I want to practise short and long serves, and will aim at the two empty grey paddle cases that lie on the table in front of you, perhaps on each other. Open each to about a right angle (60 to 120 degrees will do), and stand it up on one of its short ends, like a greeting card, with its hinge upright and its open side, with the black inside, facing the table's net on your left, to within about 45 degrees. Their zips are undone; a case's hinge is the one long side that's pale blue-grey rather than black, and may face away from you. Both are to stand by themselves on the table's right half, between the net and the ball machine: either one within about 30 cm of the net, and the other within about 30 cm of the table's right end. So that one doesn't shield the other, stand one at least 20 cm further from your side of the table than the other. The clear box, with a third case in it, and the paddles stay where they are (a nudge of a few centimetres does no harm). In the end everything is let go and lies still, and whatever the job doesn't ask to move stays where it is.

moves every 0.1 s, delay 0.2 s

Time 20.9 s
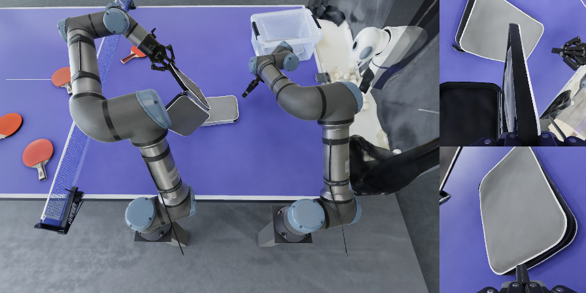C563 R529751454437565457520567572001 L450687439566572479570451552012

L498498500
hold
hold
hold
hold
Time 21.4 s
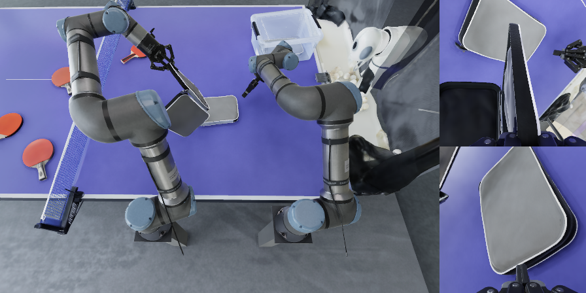C563 R529751454437565456521568571001 L449687439566572479569453555012

hold
L492500499
L470500497501498500490
L437500491503495499490
L400500482505492499490
L367501468506489498490
L388501471505491499490
L373501456506489499490
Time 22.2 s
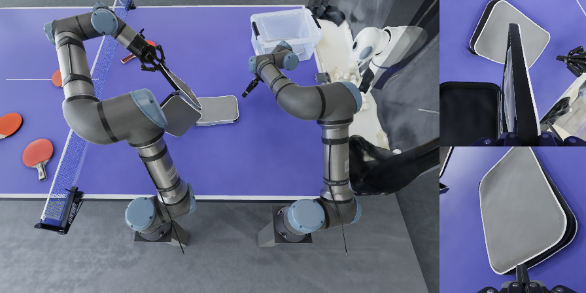C563 R529751454437565456521568571001 L436686437566573483567452556012

L364501441507488499490
L391501449506490499490
L384501433507488499490
L386501421508488499490
L411501434506490499490
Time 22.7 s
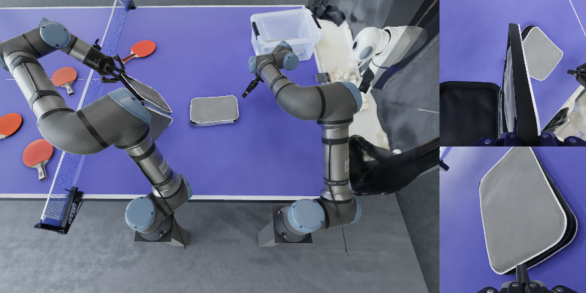C563 R529751454437565456521568571001 L397686423568573496560447560012

L413501426507490499490
L422502425507490499490
L431502427506491500490
L447502439505493500490
L466501457503495500490
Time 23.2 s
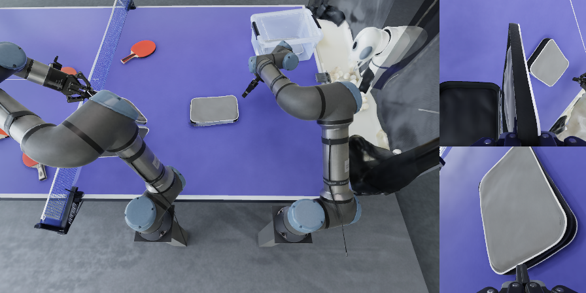C563 R529751454437565456521568571001 L371686404568573508553443562012

L481501474502497500490
L491501486
L496501493
L499501497
L500501498
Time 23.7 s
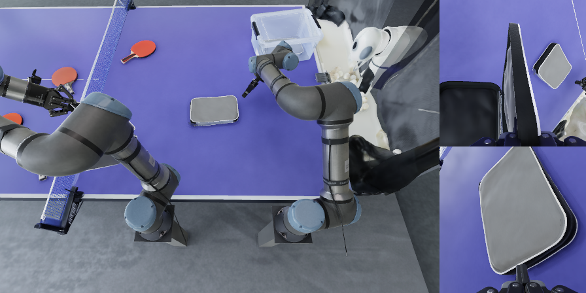C563 R529751454437565456521568571001 L359687389567573515550441563012

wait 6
L497504504498500500490
L493508506496500501490
L490512509494499502490
L486514511492499502490
L485516512492499503490
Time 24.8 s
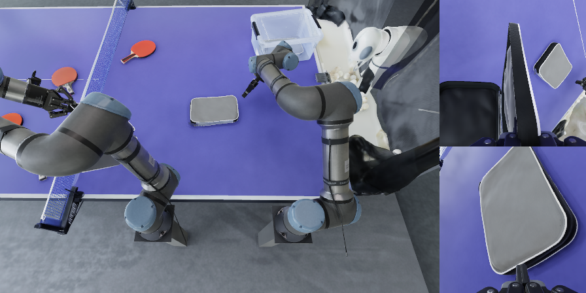C563 R529751454437565456521568571001 L358688388567573515549441564012

L488513510493499502490
L488513510493499502490
L488513511493499502490
L486514511492499502490
L485516512492499503490
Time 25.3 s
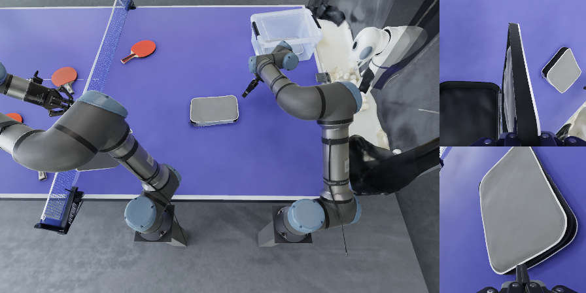C563 R529751454437565456521568571001 L355691391566575510550447568012

L485516512492499503490
L488513510493500502490
L488513510493500502490
L487514511493500502490
L486515512492499503490
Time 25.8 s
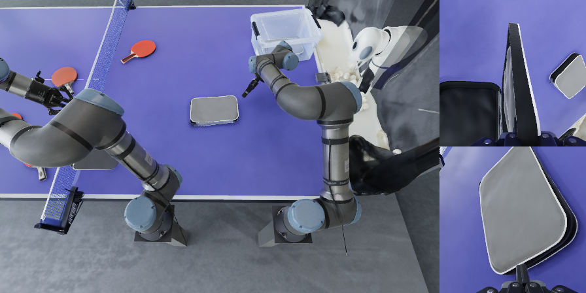C563 R529751454437565456521568571001 L350696394564577504550454573012

L485516512492499503490
L485517512492499503490
L488513510493499502490
L491516507492499504490
L494518504491500505490
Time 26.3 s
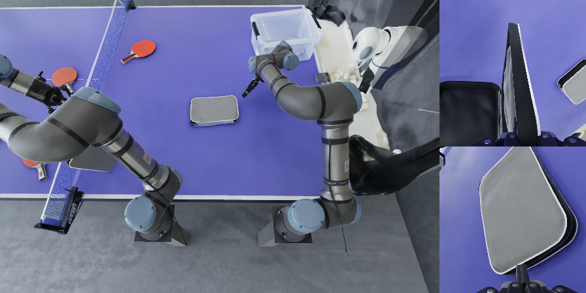C563 R529751454437565456521568571001 L347700397562578498551461577012

L496521502490500507490
L497523501490500508490
L498525501488500509490
L499526500487500510490
L499525500486500511490
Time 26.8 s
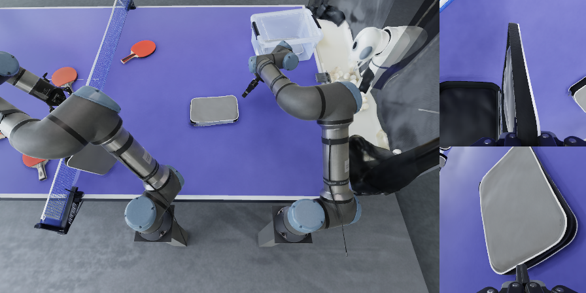C563 R529751454437565456521568571001 L345705398558581491552472580012

L499525500486500511490
L499525500486500511490
L499523500490500508490
L499522500493500505490
L499518500496500503490
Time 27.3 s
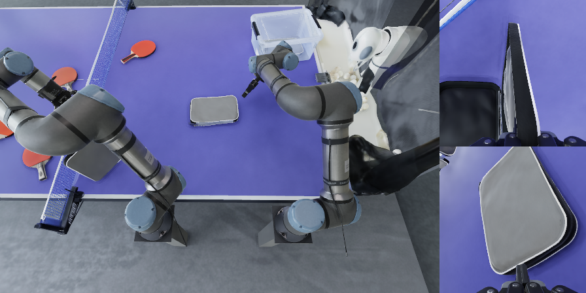C563 R529751454437565456521568571001 L345712398549585479555489583012

L499515500
L500512500
L500510501
L500508501500500500537
L500506501500500500537
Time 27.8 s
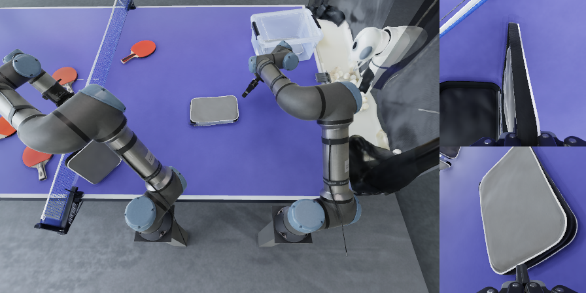C563 R529751454437565456521568571001 L344717398546585475555495583012

L500504501500500500537
L500502501500500500537
L499500501500500500526
L499498501500500500512
L497492502
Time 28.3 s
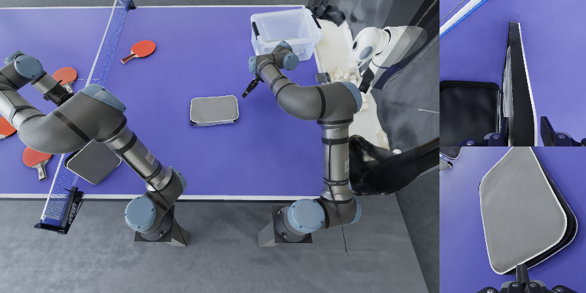C563 R529751454437565456521568571001 L344718398546585475555495583043

L495486503
L493481504
L492479504
L493477504
L493477504
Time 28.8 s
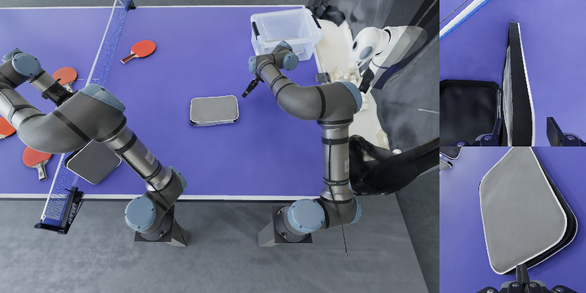C563 R529751454437565456521568571001 L344716398546585475555495583049

L493476503
L493476503
L495481502
L496481502
L496480501
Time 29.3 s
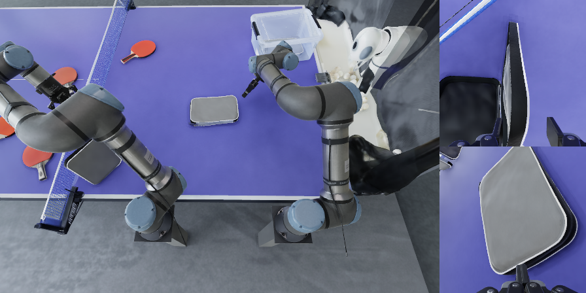C563 R529751454437565456521568571001 L342709400546585475555495583049

L496478501
L496477501
L497480501
L498486500
L498491500
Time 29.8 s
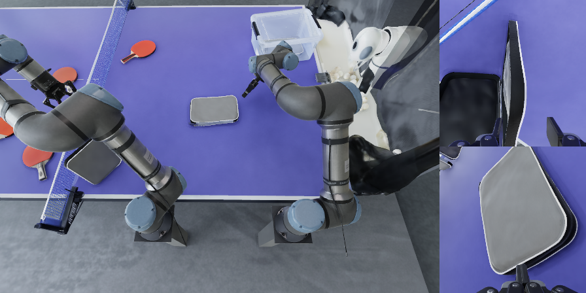C563 R529751454437565456521568571001 L341704400546585475555495583049

L499495500
L499497500
L499498500
hold
hold
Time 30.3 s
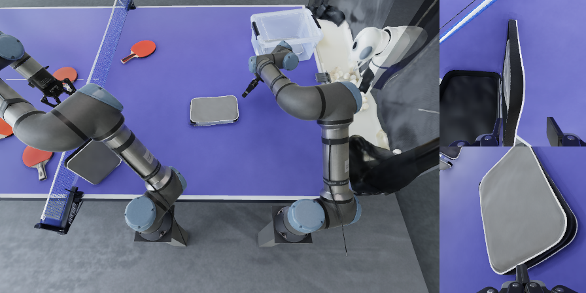C563 R529751454437565456521568571001 L341700400546585475555495583049

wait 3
L502496502
L504491505
L506487508
L508484510
L509482512
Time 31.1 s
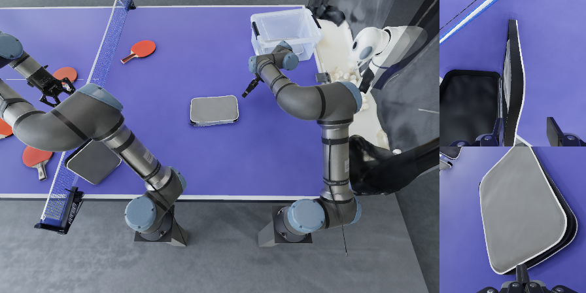C563 R529751454437565456521568571001 L340699400546585475555495583049

L510482512
L508486509
L506490507
L504495504
L503497503
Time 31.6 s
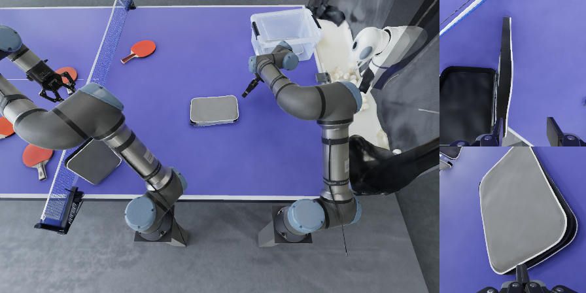C563 R529751454437565456521568571001 L342695403546585475555495583049

L502499502
L502500501
L502501503500501500500
L505506507502505500500
L511513515504511500500
L518522525507520501500
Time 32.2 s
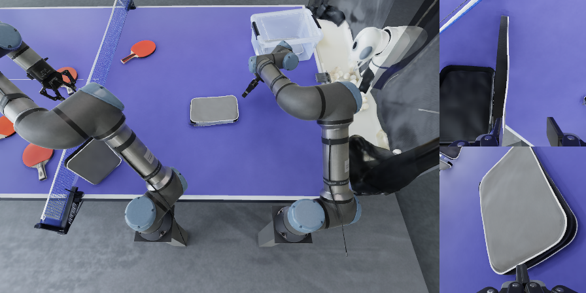C563 R529751454437565456521568571001 L343693404546585475555495583049

L527532534510528501500
L536540544512537501500
L546548551514544501500
L557553557516551501500
L568559561517557501500
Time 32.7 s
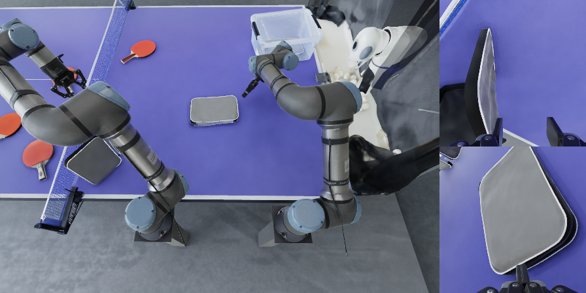C563 R529751454437565456521568571001 L348699411540587473569490572049

L578563563517562501500
L589565562517566501500
L598565559516570501500
L578549543512554500500
L583549539512555500500
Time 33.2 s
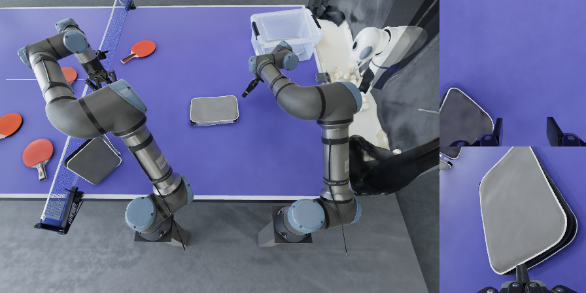C563 R529751454437565456521568571001 L369718432520593470598483513049

L589549534511557501500
L601552532511562501500
L610553528511566502500
L613551522510566502500
L612548515510564503500
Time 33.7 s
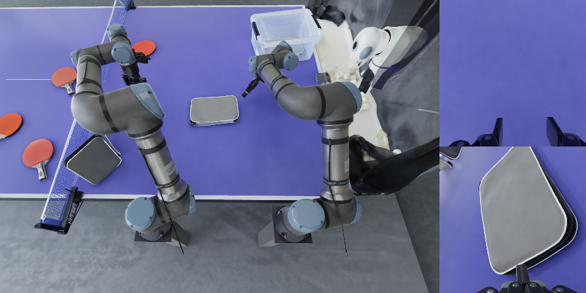C563 R529751454437565456521568571001 L396734446502597476586486452049

L607543507509561503500
L599538501507556503500
L588532497506550503500
L575526494505542503500
L560520493504534503500
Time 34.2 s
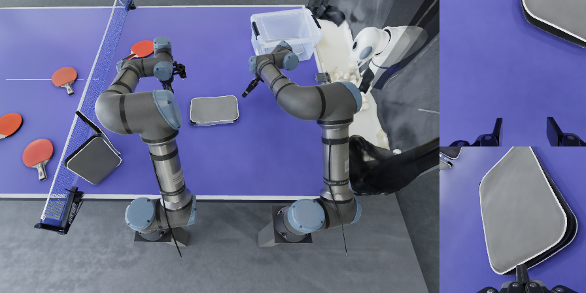C563 R529751454437565456521568571001 L426747452489599488544494410049

L543514494503524502500
L527508495502515502500
L515504497501509501500
L507502498501504501500
L503500499
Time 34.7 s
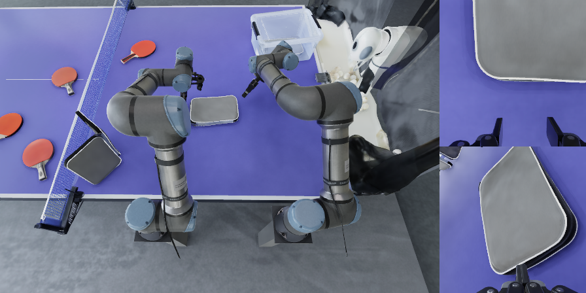C563 R529751454437565456521568571001 L446754451483599498507499400049

hold
hold
hold
hold
hold
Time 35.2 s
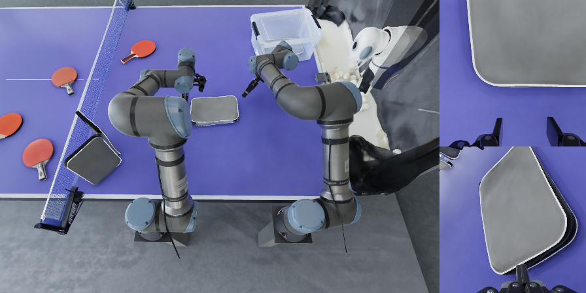C563 R529751454437565456521568571001 L448755450483598499504500400049

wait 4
R500506499499501500500 L499505500500501500460
R499512497499502500500 L499510500500501500460
R499517496499503500500 L499515500500501500460
R499522495500503500500 L499519500
R499524495500504500500 L499521500500501500464
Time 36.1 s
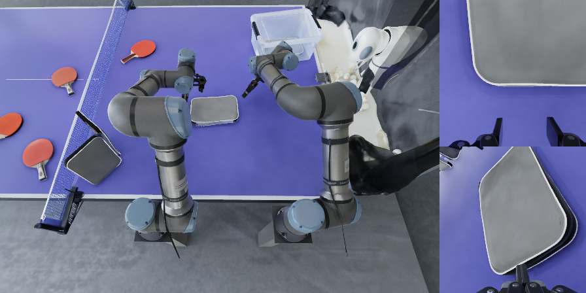C563 R528751454437564456521568570001 L448755450482598500503500400043

R499525494500504500500 L499521500500501500478
R499525494500504500500 L498522500500501500491
R499521495500503500500 L498519500500501500491
R499521497 L499520500
R499521498 L500522500
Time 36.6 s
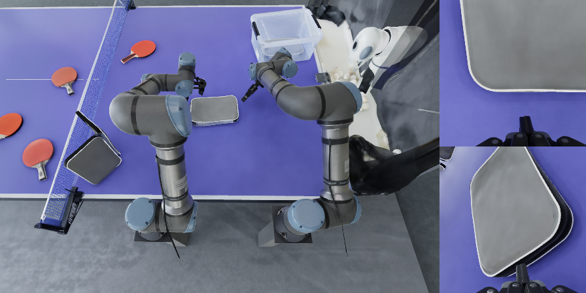C563 R528758453436564459524568569001 L448760450482598500502501400001

R498524499 L501524499
R498524499 L501525499
R494523499 L506523499
R490521499 L510522499
R486515500 L514516499
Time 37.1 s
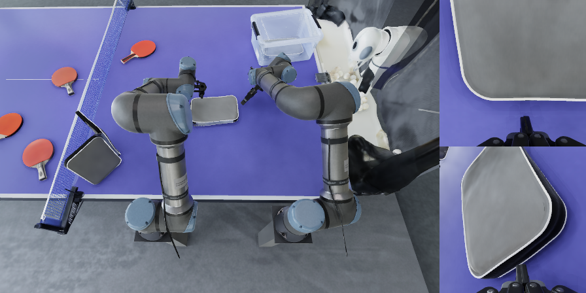C563 R528764452435564460524568569001 L447766451482598501502501400000

R484511500 L517511499
R486504500503500500500 L514504499502500500500
R489498499506500500500 L511498500505500500500
R493492499510500500500 L507492501510500499500
R494485498514500500500 L507487500514501499500
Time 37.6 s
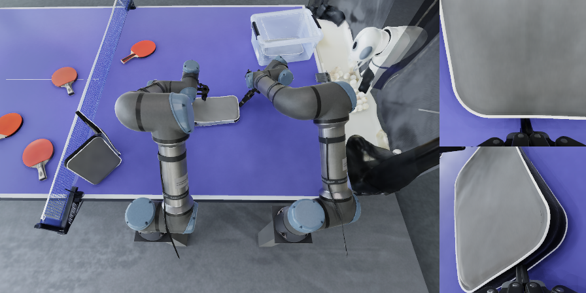C563 R524768452435565460525567570001 L451770450482598501502501400000

R494483498515500501500 L508486500515502491500
R495484498514500501500 L509487499514503484500
R495485498513500501500 L510490499513504476500
R495486498512499501500 L510491499511505472500
R495487498510499501500 L510492499509506469500
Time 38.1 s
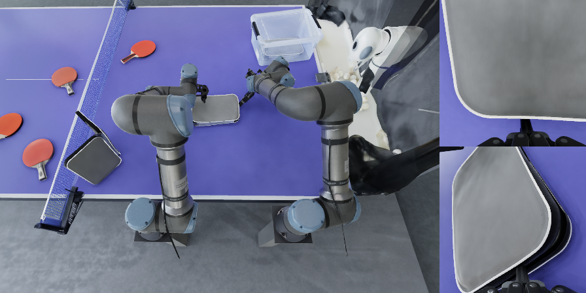C563 R524766452435569468525559577000 L451767451484598512502513401000

R495488498508499500500 L510492498508507468500
R495488497506500500500 L509492498505508468500
R495489497504500500500 L509491498504508468500
R495489497 L509491498502508468500
R496489497 L509491499501508467500
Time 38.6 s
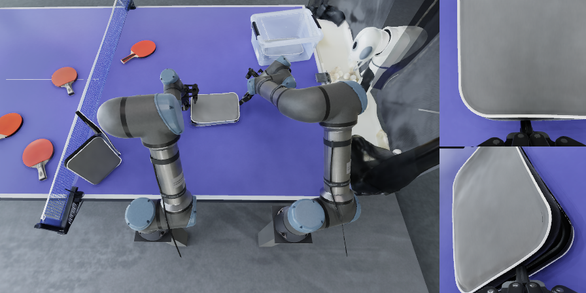C563 R524762451435572476525551583000 L453765450517596523502523403000

R496489498 L508491499500508467500
R496489498 L508491499500508467500
R497489499 L508492499500508467500
R497489499 L507491500500508468500
R497489499 L506491501500508468500
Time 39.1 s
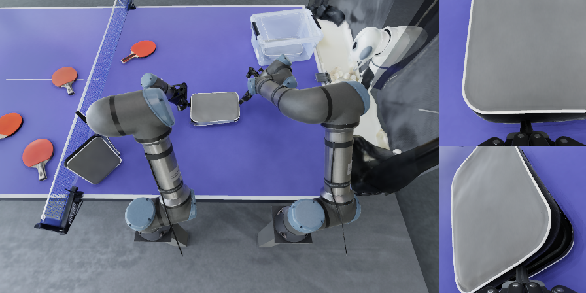C563 R524760450435572477525549583000 L454763450546586522502524403000

R501490500 L502492502500507469500
R501489501 L502491502500507468500
R501490501 L502491502500507468500
R501487501 L505491502500505476500
R502485501 L508490503500503484500
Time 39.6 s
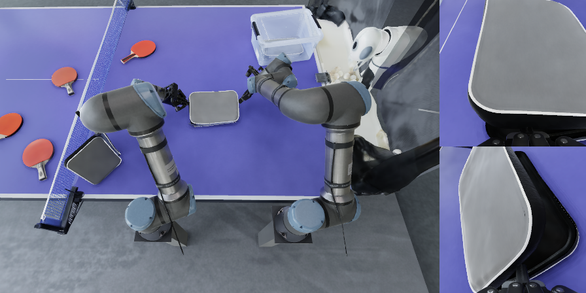C563 R523757450435572477524550583001 L456760450576563517501525403000

R502485501 L509492503500501491500
R502487501 L509494503500500495500
R502489501 L509496502
R501491501 L508498502
R502493501500500500540 L506499501
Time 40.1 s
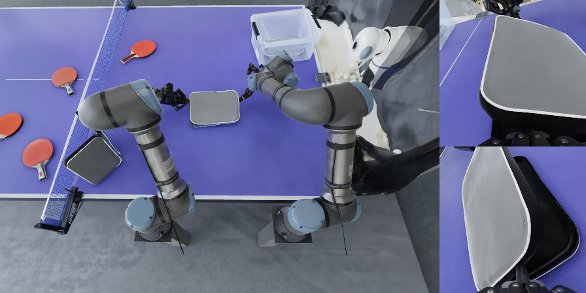C563 R524753450434572477524550583001 L458757450586549515502525403000

R503494501500500500540 L504500501
R503495501500500500540 L502501500
R504495501500500500540
R504495501500500500540
R504496501500500500540
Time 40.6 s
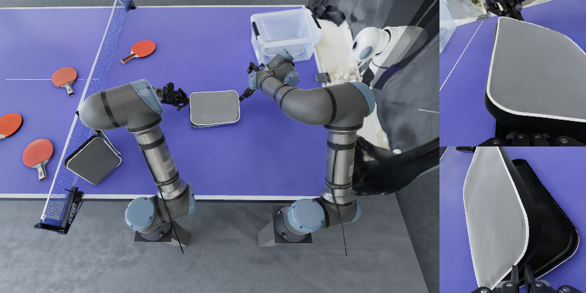C563 R524751450435572476524550583017 L460756451586548515503525403000

R504496501501500500526
R504496501501500500525
R504496501501500500521
R504496500500500500509
R504497500
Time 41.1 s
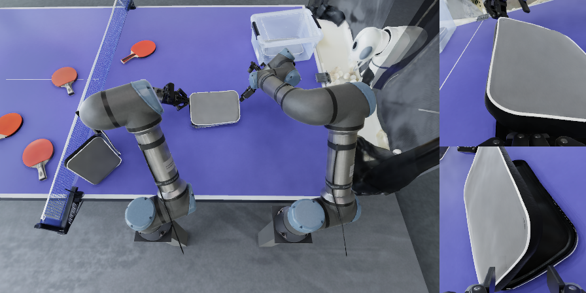C563 R525750450434572476524550583061 L460756451586548515503525403000

R504497500
R504496501
R503496501
R502497501
R501497501
